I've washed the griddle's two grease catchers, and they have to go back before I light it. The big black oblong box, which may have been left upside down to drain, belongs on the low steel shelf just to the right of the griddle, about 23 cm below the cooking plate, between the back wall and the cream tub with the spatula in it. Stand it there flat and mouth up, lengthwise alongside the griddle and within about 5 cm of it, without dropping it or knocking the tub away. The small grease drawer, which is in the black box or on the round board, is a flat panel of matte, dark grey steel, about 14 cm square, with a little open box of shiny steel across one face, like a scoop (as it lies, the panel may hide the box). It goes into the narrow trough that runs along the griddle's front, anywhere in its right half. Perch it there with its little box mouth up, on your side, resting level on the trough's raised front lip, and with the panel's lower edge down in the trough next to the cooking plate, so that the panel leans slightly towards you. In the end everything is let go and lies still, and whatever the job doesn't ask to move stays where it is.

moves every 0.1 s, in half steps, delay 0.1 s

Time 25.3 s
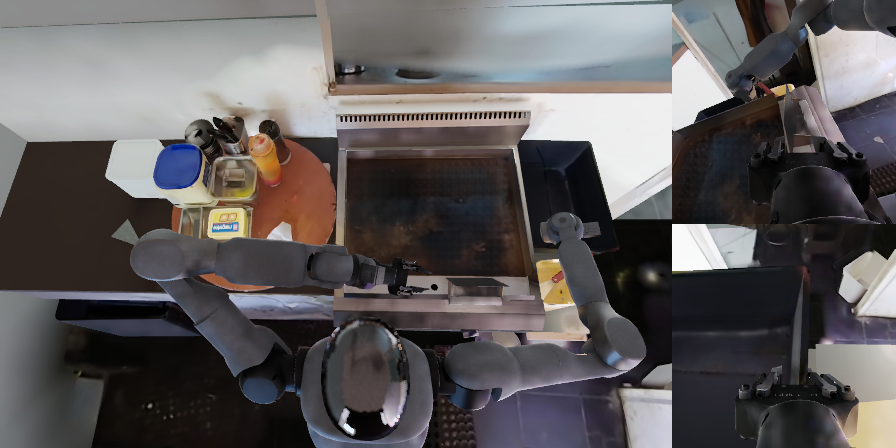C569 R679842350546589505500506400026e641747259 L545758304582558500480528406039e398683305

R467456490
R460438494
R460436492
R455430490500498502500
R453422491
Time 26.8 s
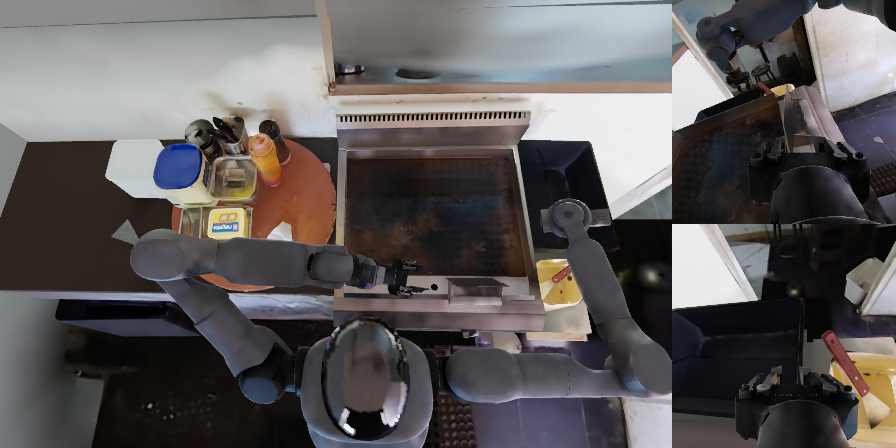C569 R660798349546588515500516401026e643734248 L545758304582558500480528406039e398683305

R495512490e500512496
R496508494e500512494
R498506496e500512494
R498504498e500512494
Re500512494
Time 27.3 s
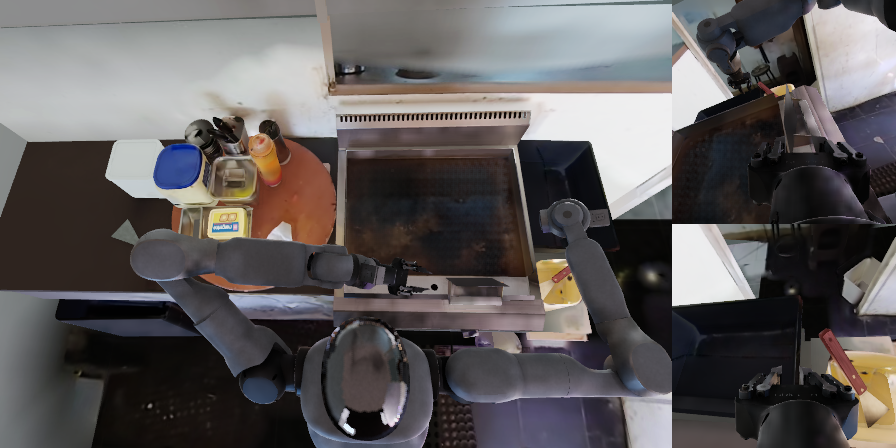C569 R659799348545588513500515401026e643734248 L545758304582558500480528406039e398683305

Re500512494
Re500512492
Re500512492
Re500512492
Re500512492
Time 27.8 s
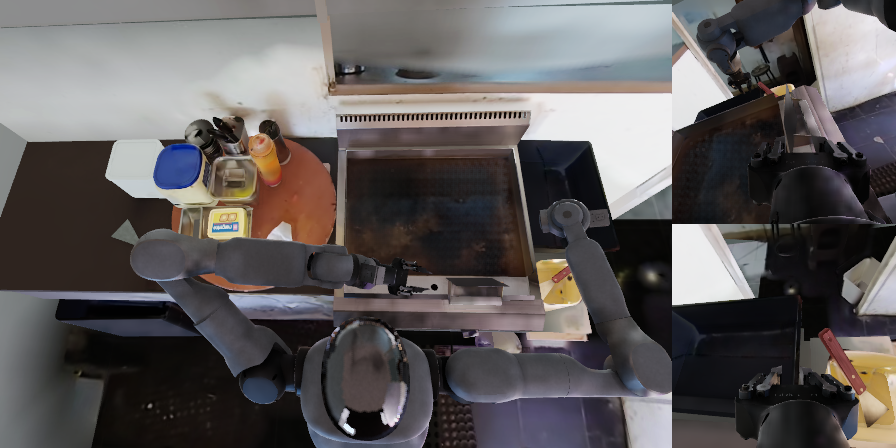C569 R659799348545588513500514401026e643734248 L545758304582558500480528406039e398683305

Re500512492
Re500512492
Re500512492
Re500512492
Re500512492
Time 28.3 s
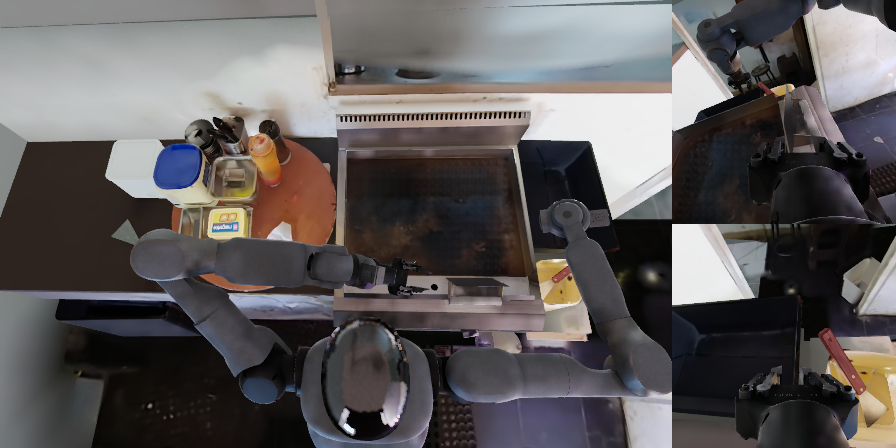C569 R659799348545588513500514401026e643734248 L545758304582558500480528406039e398683305

Re500512492
Re500512492
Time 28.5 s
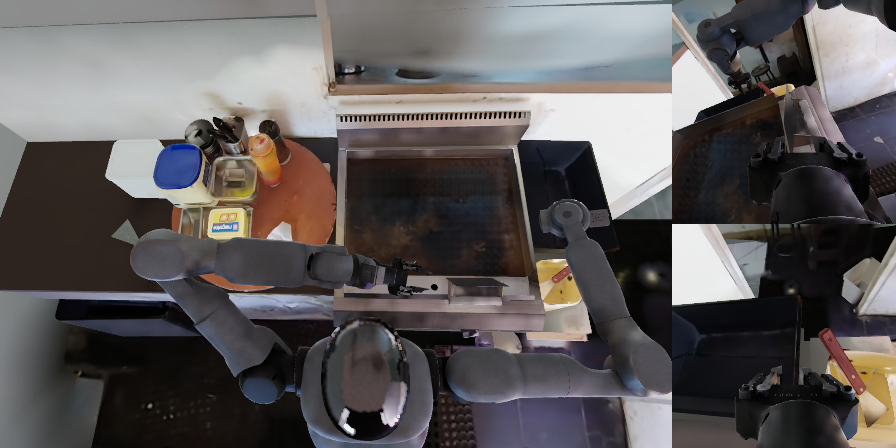C569 R659799348545588513500514401026e643734248 L545758304582558500480528406039e398683305

done
